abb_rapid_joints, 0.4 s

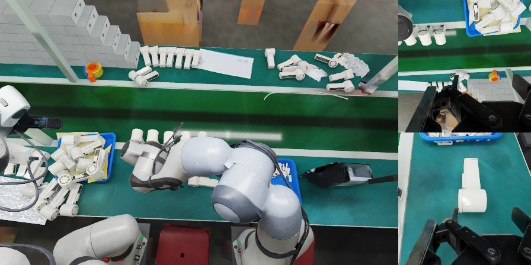R joints 35 27 26 -114 -24 99 -13, 277 41 93, -10 -63 -77, -99 9 6, 85. L joints 22 -52 9 -135 -7 108 31, 325 455 519, 47 0 -89, 2 100 1, 85. Camera 11 -21 1114, 45 0 -89, 3 -100 2
T_ROB_R: MoveAbsJ [34.5,26.6,25.5,-114.4,-23.6,98.6,-12.7], vmax, fine, tool0;
T_ROB_R: g_MoveTo 85.3;
T_ROB_L: MoveAbsJ [22.1,-52.2,8.7,-134.7,-6.7,108.0,31.0], vmax, fine, tool0;
T_ROB_L: g_MoveTo 85.4;

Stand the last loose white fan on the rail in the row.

T_ROB_R: MoveAbsJ [39.5,34.6,22.6,-105.8,-28.3,88.8,-8.9], vmax, fine, tool0;
T_ROB_R: g_MoveTo 84.9;
T_ROB_L: MoveAbsJ [22.1,-52.3,8.7,-134.8,-6.7,108.0,31.0], vmax, fine, tool0;
T_ROB_L: g_MoveTo 85.3;
